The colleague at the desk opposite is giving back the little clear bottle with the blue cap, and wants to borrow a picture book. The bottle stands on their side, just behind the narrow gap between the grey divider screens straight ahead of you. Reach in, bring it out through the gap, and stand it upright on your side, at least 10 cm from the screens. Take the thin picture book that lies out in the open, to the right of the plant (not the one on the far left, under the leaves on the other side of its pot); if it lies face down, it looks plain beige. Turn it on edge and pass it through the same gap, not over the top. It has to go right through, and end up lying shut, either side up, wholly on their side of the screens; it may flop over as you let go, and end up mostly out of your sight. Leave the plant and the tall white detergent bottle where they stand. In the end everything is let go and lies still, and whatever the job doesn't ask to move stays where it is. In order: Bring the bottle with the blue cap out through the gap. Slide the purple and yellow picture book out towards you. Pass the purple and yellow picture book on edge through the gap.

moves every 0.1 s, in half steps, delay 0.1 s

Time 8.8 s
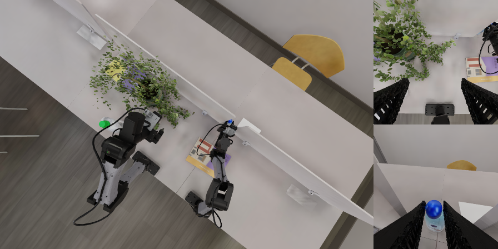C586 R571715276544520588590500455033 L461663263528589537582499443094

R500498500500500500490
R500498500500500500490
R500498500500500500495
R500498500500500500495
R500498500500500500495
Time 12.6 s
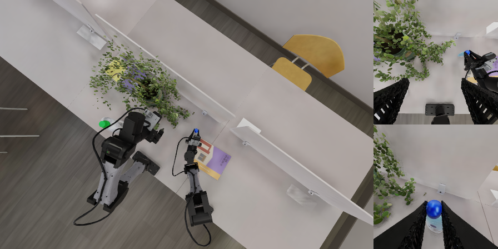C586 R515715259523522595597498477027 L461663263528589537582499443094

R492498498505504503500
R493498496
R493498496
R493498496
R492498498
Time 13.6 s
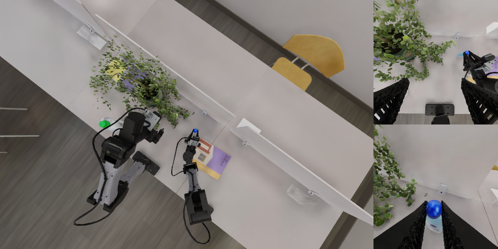C586 R514715259525520595597500475027 L461663263528589537582499443094

R500498500501500498540
R500498500501500498540
R502500499501500498528
R502500499501500498518
R502502499499500498505
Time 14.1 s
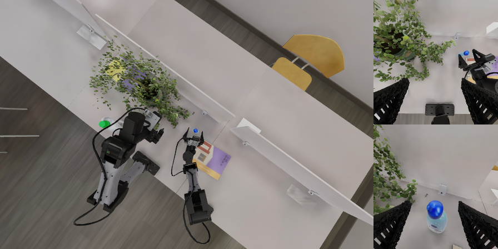C586 R514715259525519595597500475091 L461663263528589537582499443094

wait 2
R502502499
R497498481493494496500
R493492463485488494500
R485488438474480489500
R476472426466472487500
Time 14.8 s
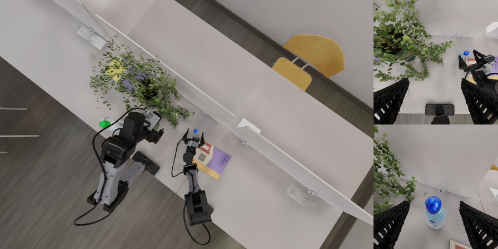C586 R514716256524523594597497476093 L461663263528589537582499443094

R470478432462464486500
R467502438455460484500
R469538442447458480500
R473556443442460479500
R477552446443460481500
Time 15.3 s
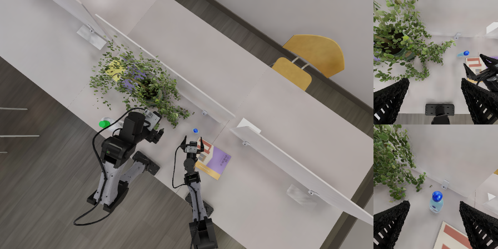C586 R510710247510538592599486495093 L461663263528589537582499443094

R482536452447460482500
R482516458452460485500
R481510460454460486500
R481510456454460486500
R480514449452460485500
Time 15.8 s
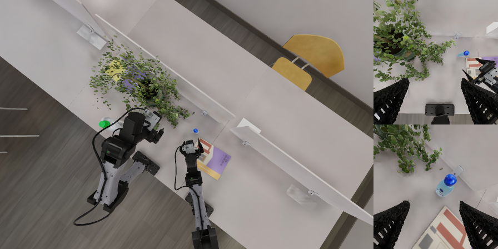C586 R507717241498563578595476522093 L461663263528589537582499443094

R481514445452460485500
R483514446452462487500
R485520445450462487500
R486528441448462486500
R488538435444462485500
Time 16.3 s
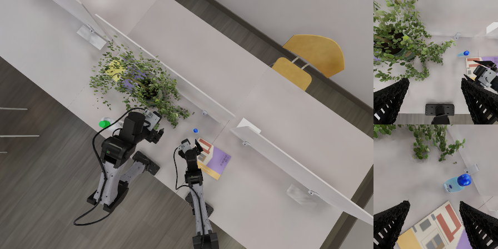C586 R504717237492579560584473547093 L461663263528589537582499443094

R489538431442464485500
R487532431442464485500
R485528430443464487500
R486526426443464487500
R483526421441462487500
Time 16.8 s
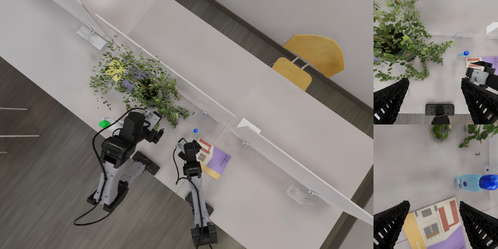C586 R503721232493593536570479568093 L461663263528589537582499443094

R482534419439462486500
R484540417439462486500
R493548424451474491500
R502544430462482494500
R505536441472490497500
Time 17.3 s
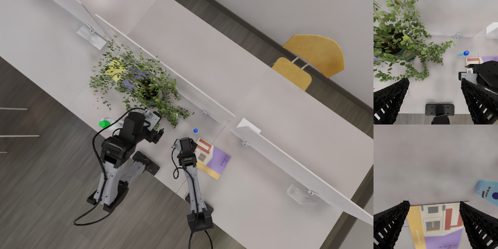C586 R501728227497599512554491584093 L461663263528589537582499443094

R505532448478494498500
R505538448478496498500
R504538452480498499500
R503534457482498499500
R502530461484498500500
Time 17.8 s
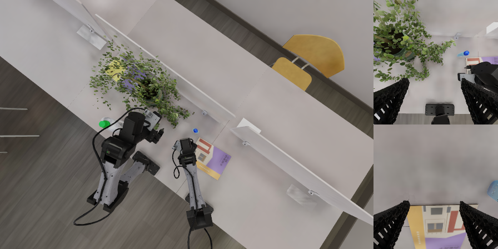C586 R501732224498600508551494586093 L461663263528589537582499443094

R504530462484498500500
R502526461484498500500
R502522461484498500500
R504516462484498500500
R502514461484498500500
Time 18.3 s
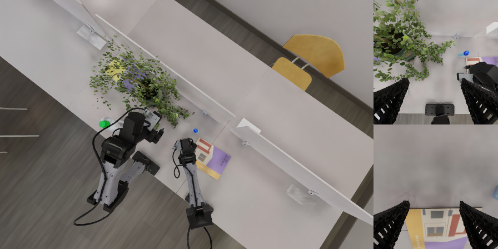C586 R501735224498600507551495586093 L461663263528589537582499443094

R502514459484498500500
R502516459484500500500
R503512466485500500500
R501508473487500501500
R499504479489500501500
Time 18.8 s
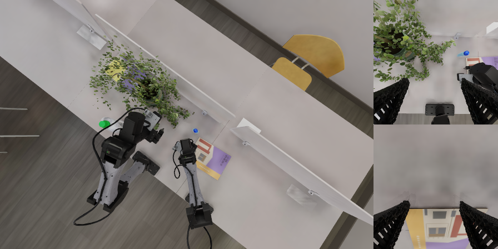C586 R502736222499600505551497586093 L461663263528589537582499443094

R498502483491500502500
R497500489
R498498493
hold
hold
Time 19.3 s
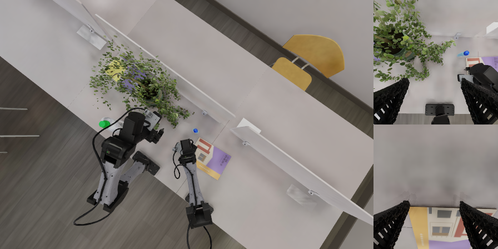C586 R502737219498600500551501586093 L461663263528589537582499443094

hold
hold
R499498504
R499498504
hold
hold
R499498504
R499498504
R499498504
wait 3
R500500506502500501460
R499500510502502501460
R500504515502502501471
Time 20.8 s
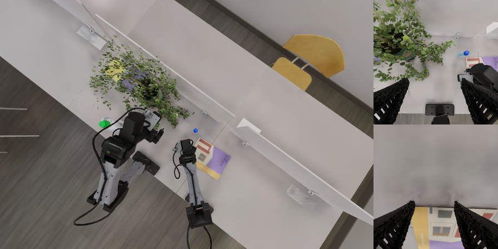C586 R502737219498600500551501586064 L461663263528589537582499443094

R501504521502504501490
R501504521502504501495
R501506519
R504508516
R505512514
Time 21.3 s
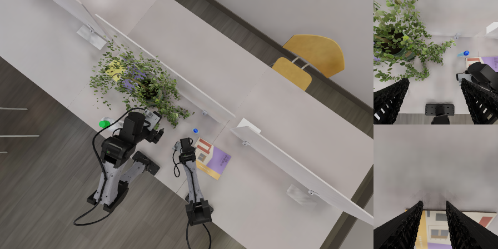C586 R501738221498600499551502586044 L461663263528589537582499443094

R502514515
R502516517506504502500
R502518517506504502500
R500500500500500500500
R500500500
R501498502
hold
R513504497501500498500
R527510491501498496500
R547512477498496493500
